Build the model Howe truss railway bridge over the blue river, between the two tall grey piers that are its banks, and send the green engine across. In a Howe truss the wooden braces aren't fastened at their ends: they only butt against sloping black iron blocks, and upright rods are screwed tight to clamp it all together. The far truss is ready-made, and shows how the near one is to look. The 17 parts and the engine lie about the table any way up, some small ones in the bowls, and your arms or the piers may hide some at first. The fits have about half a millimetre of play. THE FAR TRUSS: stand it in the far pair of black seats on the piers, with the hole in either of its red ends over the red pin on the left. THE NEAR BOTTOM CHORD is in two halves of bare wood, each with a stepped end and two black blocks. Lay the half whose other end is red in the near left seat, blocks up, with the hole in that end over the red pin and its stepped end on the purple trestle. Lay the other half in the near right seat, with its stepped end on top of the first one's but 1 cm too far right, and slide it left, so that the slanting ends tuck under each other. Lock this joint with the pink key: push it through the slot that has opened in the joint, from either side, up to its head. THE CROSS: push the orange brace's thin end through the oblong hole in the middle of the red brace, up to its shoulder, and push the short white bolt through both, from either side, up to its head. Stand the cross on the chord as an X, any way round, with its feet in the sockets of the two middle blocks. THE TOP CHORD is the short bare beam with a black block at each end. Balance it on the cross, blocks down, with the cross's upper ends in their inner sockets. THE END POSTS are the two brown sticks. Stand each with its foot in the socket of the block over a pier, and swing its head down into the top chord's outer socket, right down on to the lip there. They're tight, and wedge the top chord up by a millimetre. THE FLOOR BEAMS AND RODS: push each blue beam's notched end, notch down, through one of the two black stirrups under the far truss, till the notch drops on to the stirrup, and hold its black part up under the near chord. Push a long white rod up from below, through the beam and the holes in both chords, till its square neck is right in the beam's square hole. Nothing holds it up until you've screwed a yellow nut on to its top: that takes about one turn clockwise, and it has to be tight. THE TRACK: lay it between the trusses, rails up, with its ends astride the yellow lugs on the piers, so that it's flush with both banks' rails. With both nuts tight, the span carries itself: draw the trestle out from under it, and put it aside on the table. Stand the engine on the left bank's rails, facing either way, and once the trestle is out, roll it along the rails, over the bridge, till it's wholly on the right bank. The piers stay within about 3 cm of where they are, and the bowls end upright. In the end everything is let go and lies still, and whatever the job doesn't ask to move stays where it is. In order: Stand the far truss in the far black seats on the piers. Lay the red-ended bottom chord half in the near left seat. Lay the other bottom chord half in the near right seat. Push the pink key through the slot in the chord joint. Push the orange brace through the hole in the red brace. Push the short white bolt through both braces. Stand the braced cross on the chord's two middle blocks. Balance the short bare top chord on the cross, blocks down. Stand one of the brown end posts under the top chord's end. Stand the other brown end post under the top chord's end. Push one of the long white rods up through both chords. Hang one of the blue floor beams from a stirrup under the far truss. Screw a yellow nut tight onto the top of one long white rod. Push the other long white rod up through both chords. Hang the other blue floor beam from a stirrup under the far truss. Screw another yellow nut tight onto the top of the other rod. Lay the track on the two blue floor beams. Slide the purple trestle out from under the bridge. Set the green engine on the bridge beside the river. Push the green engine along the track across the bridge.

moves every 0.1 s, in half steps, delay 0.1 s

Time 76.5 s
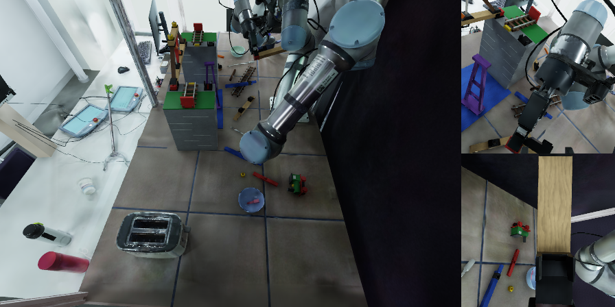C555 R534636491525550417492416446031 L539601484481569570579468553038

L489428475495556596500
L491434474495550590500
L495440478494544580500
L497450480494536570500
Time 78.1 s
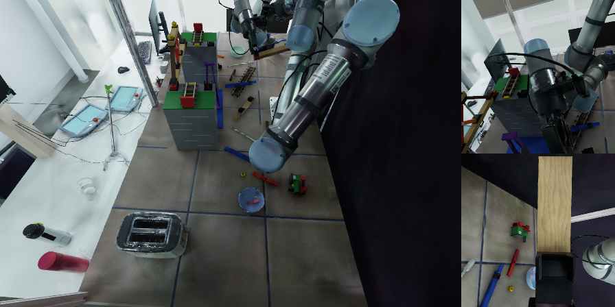C555 R534636491525550417492416446031 L536586479466554577593531519038

L449434487497512550500
L437414477496516566500
L428396468490518581500
L425380456487520593500
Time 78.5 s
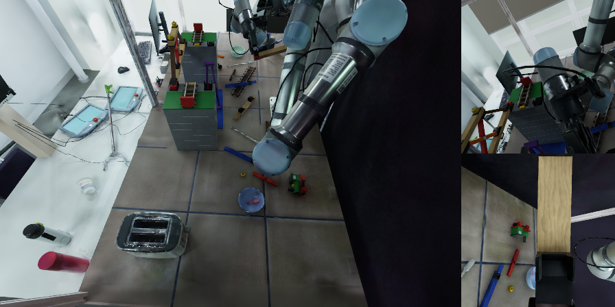C555 R534636491525550417492416446031 L530577477459547578585551513038

L423368440480520605500
L426360426474520614500
L431352410467518620500
L440350393459516626500
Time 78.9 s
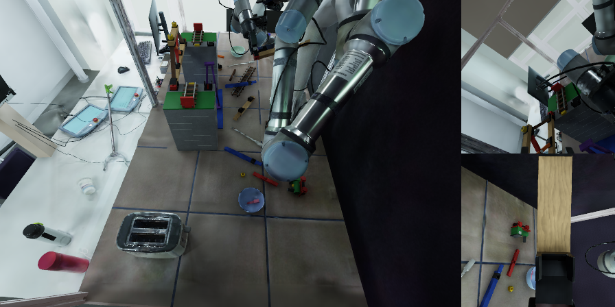C555 R534636491525550417492416446031 L520561470448532579555584502038

L453350376453514629500
L466352364447510629500
L480358353441506629500
L493368344437502626500
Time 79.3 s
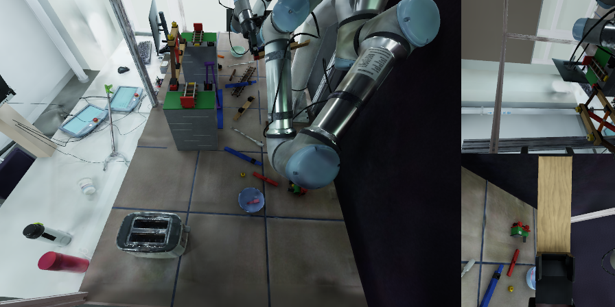C555 R534636491525550417492416446031 L515545457440519578510598484038

L507378341434498620500
L519390341434496612500
L527404344436492604500
L534418354439492593500
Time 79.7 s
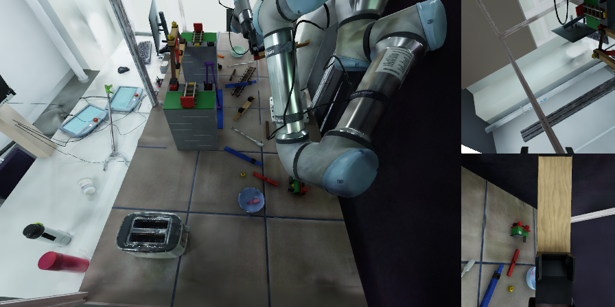C555 R534636491525550417492416446031 L515528436433505574458580457038

L537430368444490583500
L536444386452490569500
L533458406459490554500
L524472431470492540500
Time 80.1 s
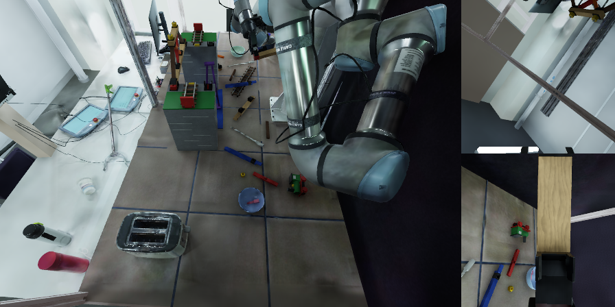C555 R534636491525550417492416446031 L519520421429498571438550440038

L516484457481496525500
L511492475489498515500
L505496488494500506500
L502498494
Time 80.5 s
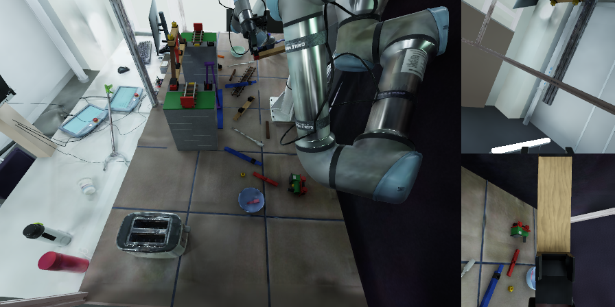C555 R534636491525550417492416446031 L521518416428496570435538435038

hold
hold
hold
L511502509496502504500
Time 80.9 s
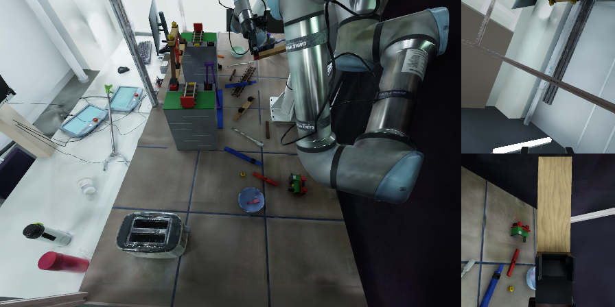C555 R534636491525550417492416446031 L521517415428496570434537435038

L519504519492506508500
L525504525491508511500
L532504530487510513500
L534504532487512515500
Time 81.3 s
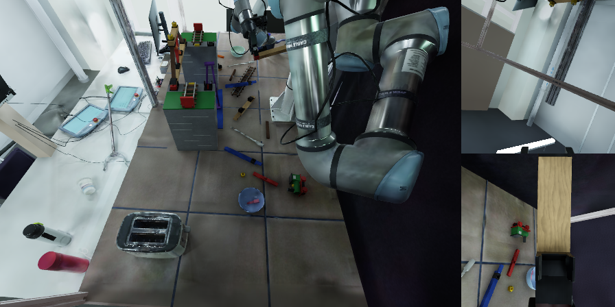C555 R534636491525550417492416446031 L523518417430496571432534435038

L536506532485514517500
L538506534485514517500
L536506530487512515500
L536508530485512515500
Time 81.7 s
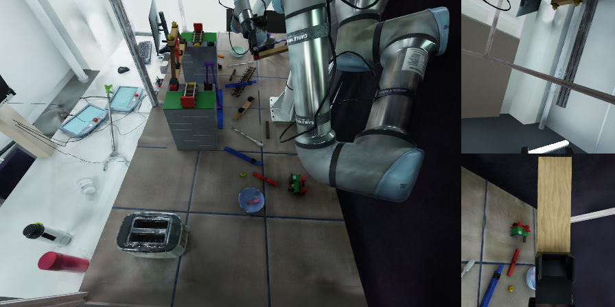C555 R534636491525550417492416446031 L527518421434496575426525437038

L536508530485512517500
L538508532485514517500
L540510532485514517500
L538510530485514517500
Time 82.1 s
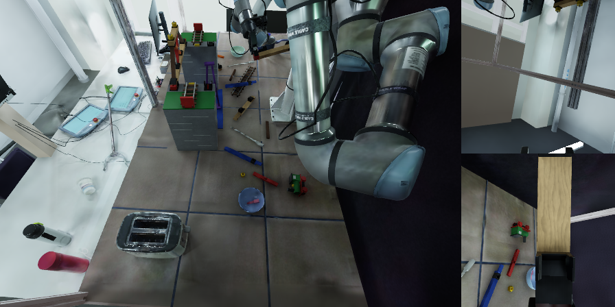C555 R534636491525550417492416446031 L531519424439497579422516440038

L538512530485514517500
L540512528485514517500
L540514528485514517500
L542514528483516517500
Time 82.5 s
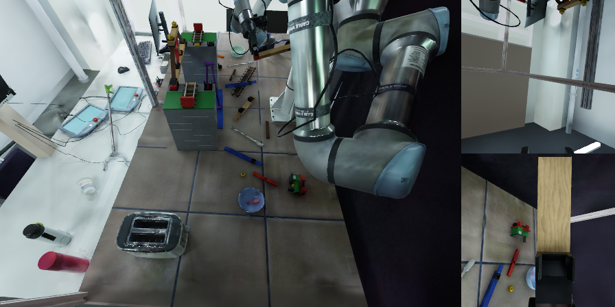C555 R534636491525550417492416446031 L536521428443498582418507444038

L537514526485514517500
L539516526485514517500
L539516526485514517500
L541518526485516517500
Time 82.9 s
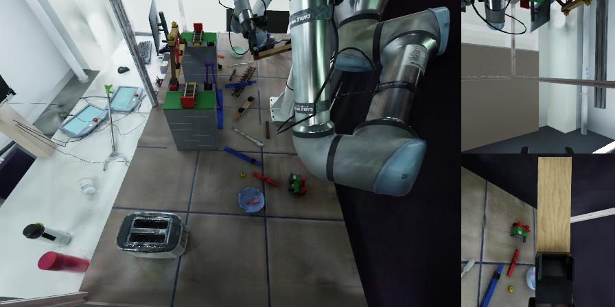C555 R534636491525550417492416446031 L540522431448500586414498448038

L541518526483516517500
L537518522485514515500
L537518520485514515500
L539520520485514515500
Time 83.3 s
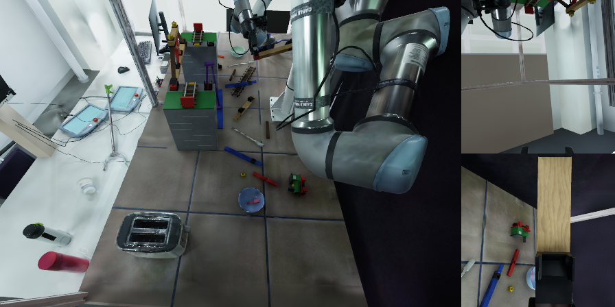C555 R534636491525550417492416446031 L545524433454503589412489454038

L541522520485516517500
L541524520483516517500
L537520518485514515500
L537522516485516515500
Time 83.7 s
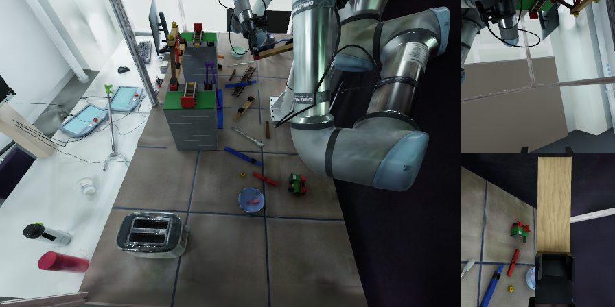C555 R534636491525550417492416446031 L549527435459506591410480461038

L537522516485516517500
L539526516485516517500
L541528516483518517500
L535524514485514515500
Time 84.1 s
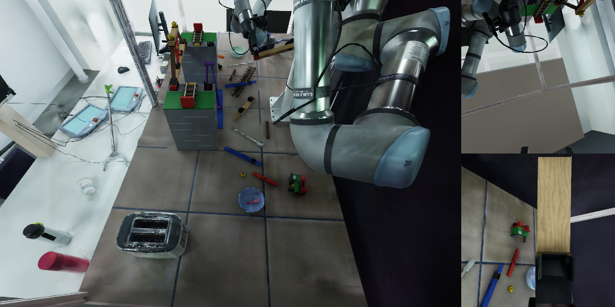C555 R534636491525550417492416446031 L553529437464509593410473467038

L535524512485516515500
L537526510485516515500
L539528510483516517500
L541530510483518517500
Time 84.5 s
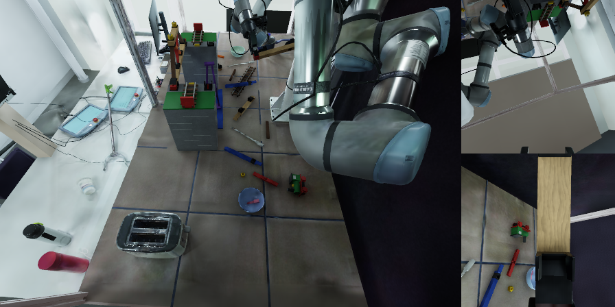C555 R534636491525550417492416446031 L557532438469513594410466475038

L533524508487514513500
L532526506485516513500
L532528506485516515500
L536530506483518515500
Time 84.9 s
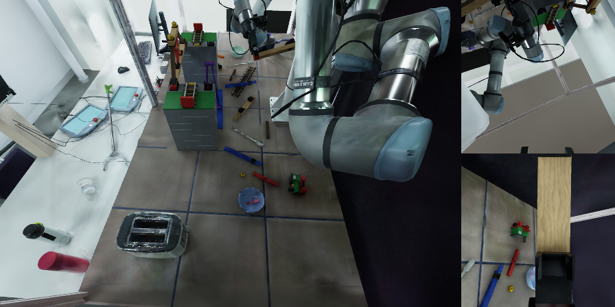C555 R534636491525550417492416446031 L562536439475518595411458484038

L538534506483518517500
L530526504487514513500
L530528502485516513500
L532530500485516515500
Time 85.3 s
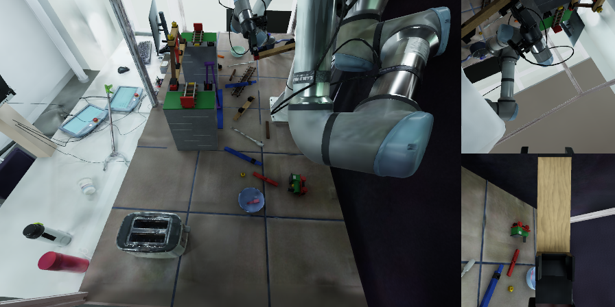C555 R534636491525550417492416446031 L565539440479522595412452492038

L534532500483518515500
L536534498483518517500
L536536496481520517500
L536538494481520517500
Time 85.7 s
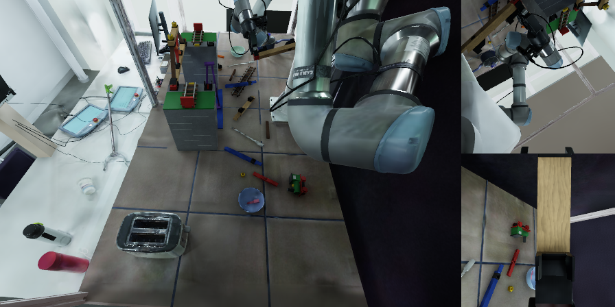C555 R534636491525550417492416446031 L569543440485528595416446503038

L536538494479520517500
L534538494479520517500
L532538492479520517500
L531538488479522517500
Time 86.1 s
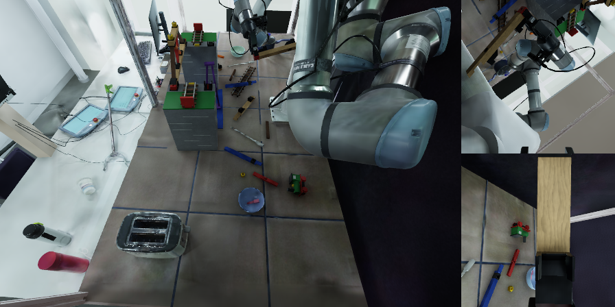C555 R534636491525550417492416446031 L573547439490535593420442513038

L531540486479522517500
L529538486481520515500
L529538484481520515500
L527538482479522515500
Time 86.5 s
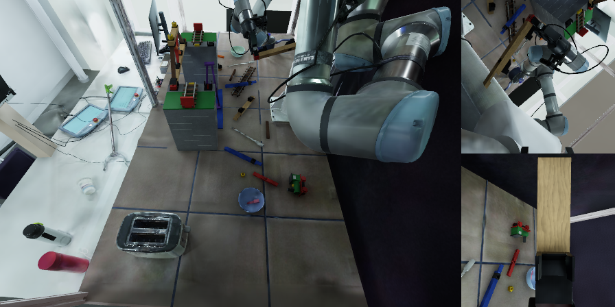C555 R534636491525550417492416446031 L576552437496543590426438526038

L527538480479522517500
L525536483479520515500
L525536481479520515500
L523536479479522515500
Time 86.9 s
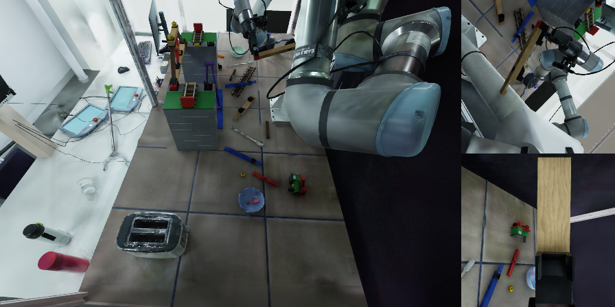C555 R534636491525550417492416446031 L579556435500551586433436538038

L523538475477522517500
L521534477481520515500
L519534475479520515500
L515526481485516511500
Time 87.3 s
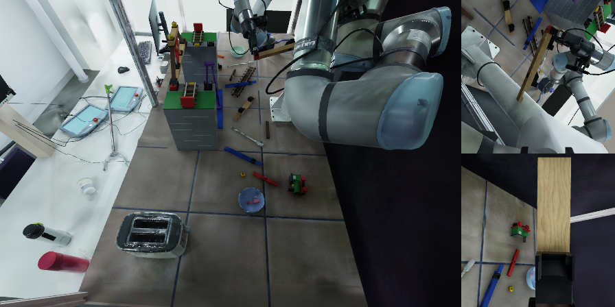C555 R534636491525550417492416446031 L582560432504558581441436549038

L509518485488512507500
L506510492494506504500
L504506496
L504504498
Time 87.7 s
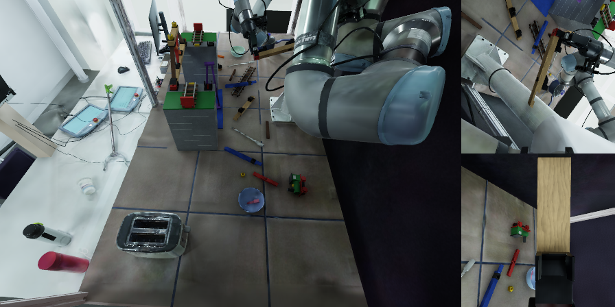C555 R534636491525550417492416446031 L583562430505562578445436554038

L504502500
hold
hold
hold
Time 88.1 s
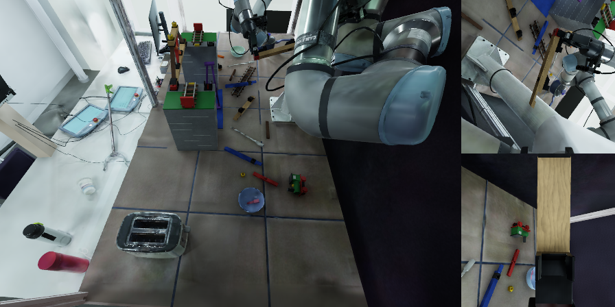C555 R534636491525550417492416446031 L583562430505562578446436555038

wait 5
R498500498
R493500490500500506490
R485504481503500512490
R474508467507500520490
R464512458510500530490
R455518450514498537490
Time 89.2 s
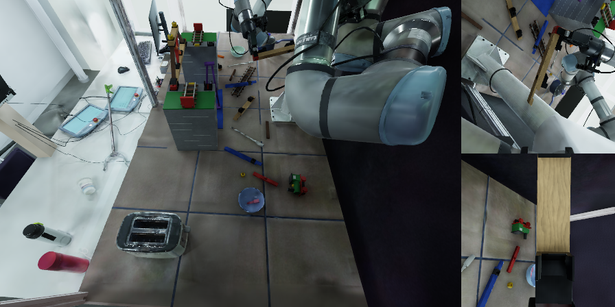C555 R532636489522553418497416445031 L583562430505562578446436554038

R449524449520494545490
R447530451525492551490
R446534457531486554490
R448538467537482558490
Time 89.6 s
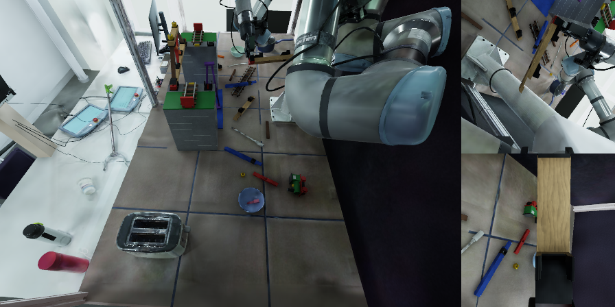C555 R527639483514561422511421440031 L583562430505562578446436554038

R453540479541476558490
R458540492545472558490
R464538504547468555490
R471536516549464549490
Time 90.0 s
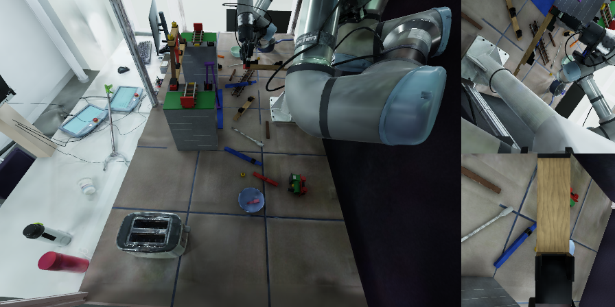C555 R520644480502577436537440429031 L583562430505562578445436554038

R477532525549464545490
R484526533546464538490
R490520535542466532490
R494514532535472524490
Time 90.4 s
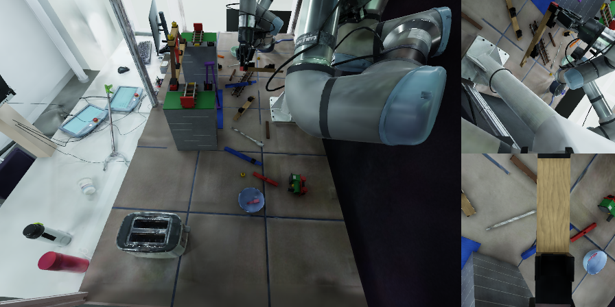C555 R518647482496587450555460426031 L583562430505562578445436554038

R497510526527478517490
R499506516517486511490
R499504510510492505490
R498502504504496504490
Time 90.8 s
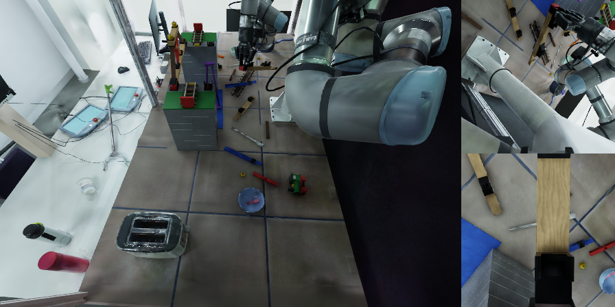C555 R517648486493592461565475429031 L583562430505562578445436554038

hold
hold
hold
R496502498502498500490
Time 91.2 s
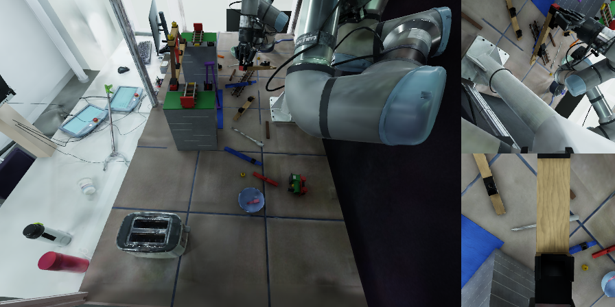C555 R517649486492592462566476429031 L583562430505562578445436554038

R485506489504494502490
R469512476508486506490
R448516463512478507490
R425520450519468511490
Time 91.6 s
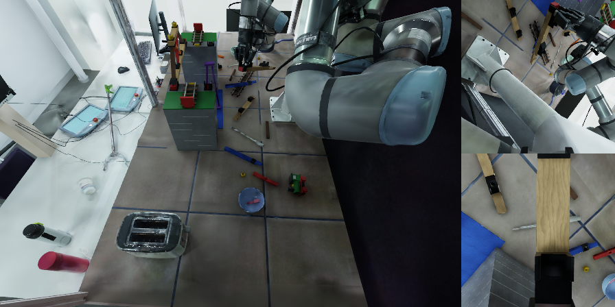C555 R515650484493593464569478431031 L583562430505562578445436554038

R407524439523458513490
R392526434527450515490
R380526434529444514490
R374524439531440512490
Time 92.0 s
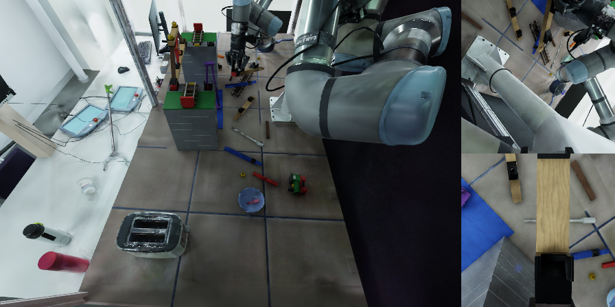C555 R506653478493595471580488441031 L583562430505562578445436554038

R371522445533436510490
R373516455532434506490
R378512467532434504490
R387506478530436500490
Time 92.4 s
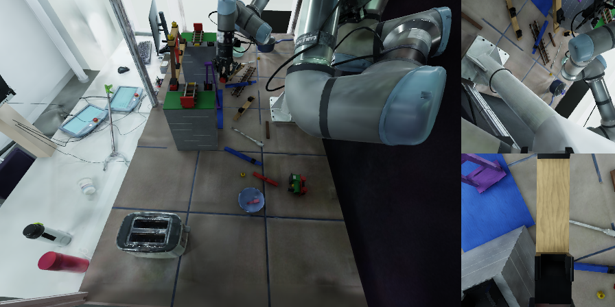C555 R489656470495599484594499466031 L583562430505562578445436554038

R397502490528440498490
R412498497524446497490
R426496504520454497490
R442496507516462497490
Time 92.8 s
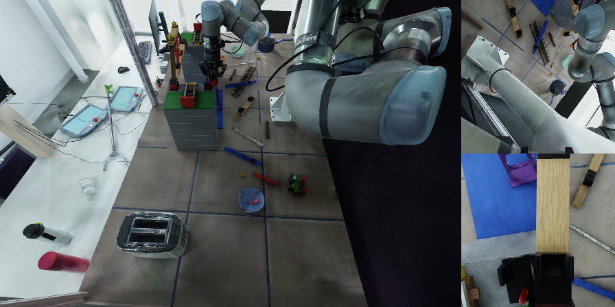C555 R478657468498600493599501488031 L583562430505562578445436554038

R458496508512474497490
R472496506506482498490
R482496505504490498490
R488496503
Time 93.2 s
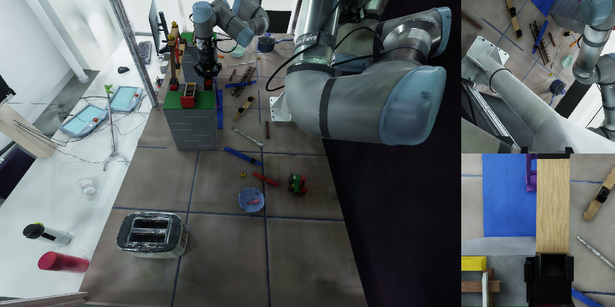C555 R473656469500600499600500502031 L583562430505562578445436554038

R492496502
R494496500
R496496500
hold
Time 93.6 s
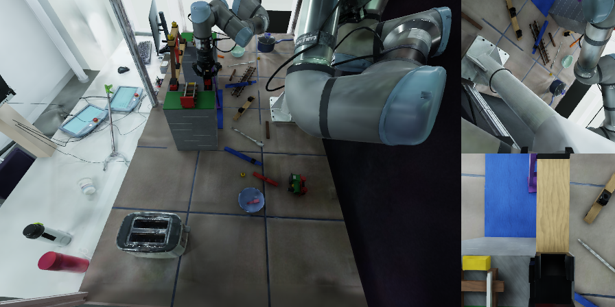C555 R472656469501600500600499503031 L583562430505562578445436554038

hold
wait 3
R500502502502500504490
R500504502504500506490
R500510502506500506490
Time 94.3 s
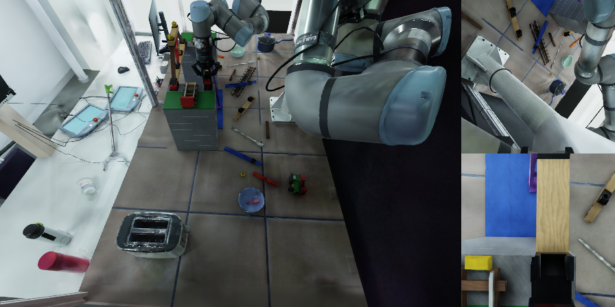C555 R472655469500600499600500503031 L583562430505562578445436554038

R504518502506500504490
R504522502
R502524500
R502520500
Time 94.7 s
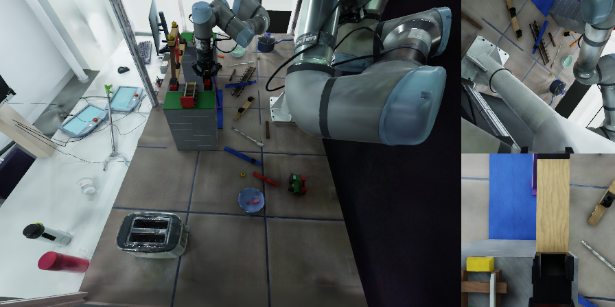C555 R472657469498600502600502503031 L583562430505562578445436554038

R502522500
R502522502
R502522502
R502522502
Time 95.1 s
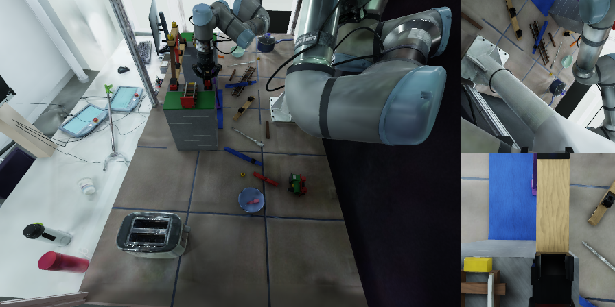C555 R472658469498600502600502503031 L583562430505562578445436554038

R502520502
R502520502
R502518502
R502518502
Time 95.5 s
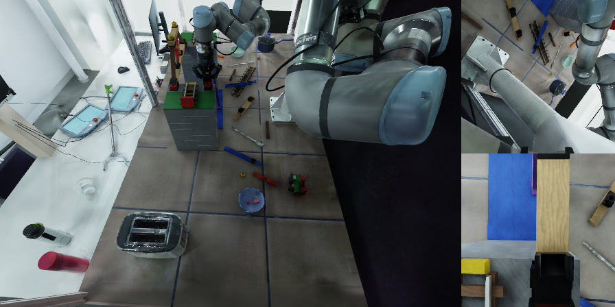C555 R472660469498600502600502503031 L583562430505562578445436554038

R500518502
R500516500
R502516500
R502516502
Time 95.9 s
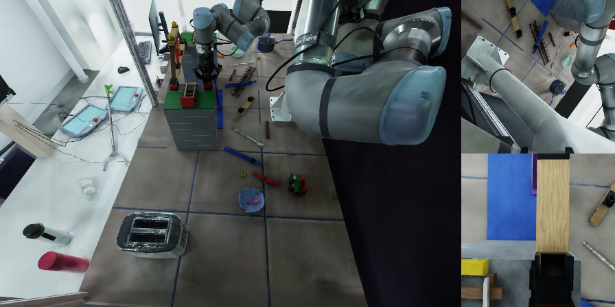C555 R472661469498600502600502503031 L583562430505562578445436554038

R500516502
R500516502
R502514502
R502516502
